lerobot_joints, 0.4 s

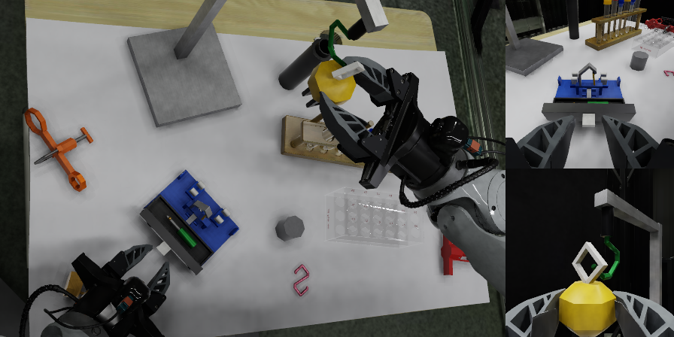R joints -102 -24 67 -109 63 -37 34, 373 -130 381, 50 83 24, 86 -51 1, 46. L joints 47 -44 36 -105 -41 -20 41, 227 6 72, 57 -67 -49, -76 -64 -1, 26. Camera 149 203 924, 22 -38 -90, -10 -93 37
{"right_j1.pos": -101.6, "right_j2.pos": -23.7, "right_j3.pos": 66.9, "right_j4.pos": -109.0, "right_j5.pos": 62.9, "right_j6.pos": -36.9, "right_j7.pos": 33.8, "right_grip.pos": 58, "left_j1.pos": 47.3, "left_j2.pos": -43.6, "left_j3.pos": 36.3, "left_j4.pos": -105.5, "left_j5.pos": -41.0, "left_j6.pos": -20.5, "left_j7.pos": 40.8, "left_grip.pos": 33}

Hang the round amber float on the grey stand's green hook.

{"right_j1.pos": -95.6, "right_j2.pos": -29.1, "right_j3.pos": 64.5, "right_j4.pos": -104.5, "right_j5.pos": 61.3, "right_j6.pos": -33.7, "right_j7.pos": 36.0, "right_grip.pos": 0, "left_j1.pos": 47.3, "left_j2.pos": -43.6, "left_j3.pos": 36.3, "left_j4.pos": -105.5, "left_j5.pos": -41.0, "left_j6.pos": -20.5, "left_j7.pos": 40.8, "left_grip.pos": 34}
